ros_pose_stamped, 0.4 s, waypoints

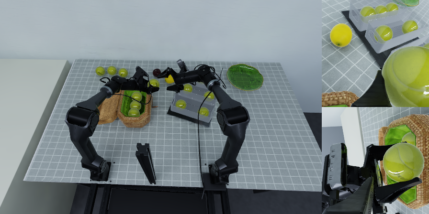R 405 -16 243, 16 84 -51, -12 -50 -86, 91. L 415 44 195, 37 -77 -53, -78 -56 28, 61. Camera -166 -21 934, 52 2 -86, 3 -100 -1
right_pose: {position: {x: 0.4049, y: -0.0159, z: 0.2428}, orientation: {x: -0.865, y: 0.090, z: -0.040, w: 0.492}}
right_gripper: {position: 0.0914}
left_pose: {position: {x: 0.4150, y: 0.0442, z: 0.1954}, orientation: {x: 0.807, y: -0.338, z: 0.362, w: 0.323}}
left_gripper: {position: 0.0608}

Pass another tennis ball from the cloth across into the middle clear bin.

right_gripper: {position: 0.0923}
left_pose: {position: {x: 0.4179, y: 0.0456, z: 0.1994}, orientation: {x: 0.804, y: -0.335, z: 0.367, w: 0.326}}
left_gripper: {position: 0.0304}
